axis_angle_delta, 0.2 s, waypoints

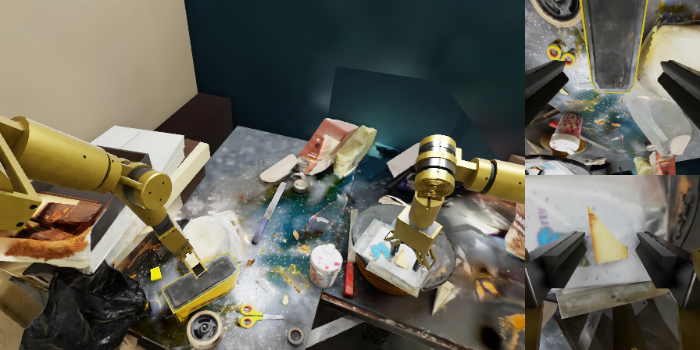R 462 -354 146, 21 -22 -95, -72 -70 1, 53. L 416 206 167, 16 -21 -97, 80 60 0, 89. Camera -28 28 879, 75 2 -66, 3 -100 0

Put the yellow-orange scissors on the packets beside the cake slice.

right position: -0.1 0.5 1.1; gripper: 5.4
left position: 0.0 0.0 0.0; rotation: -0.93 0.22 0.28 0.1; gripper: 9.1
